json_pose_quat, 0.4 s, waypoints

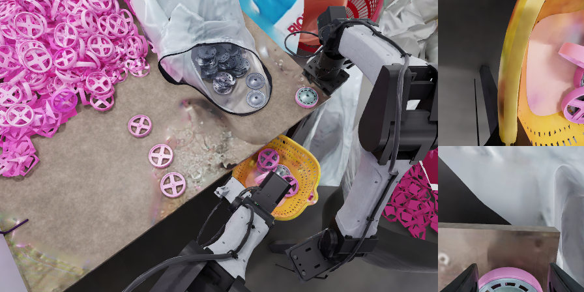R 390 -435 32, 4 -20 -98, -97 -26 1, 52. L 171 -118 -54, 15 -23 -96, 41 -87 27, 4. Camera 118 17 706, 32 -15 -94, -42 -91 0
{"right": {"position": [0.390, -0.435, 0.032], "rotation": [0.065, 0.789, -0.605, 0.078], "gripper": 0.052}, "left": {"position": [0.171, -0.118, -0.054], "rotation": [0.129, 0.965, 0.221, 0.048], "gripper": 0.004}}

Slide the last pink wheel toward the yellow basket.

{"right": {"position": [0.389, -0.443, 0.020], "rotation": [0.076, 0.779, -0.616, 0.088], "gripper": 0.051}, "left": {"gripper": 0.000}}
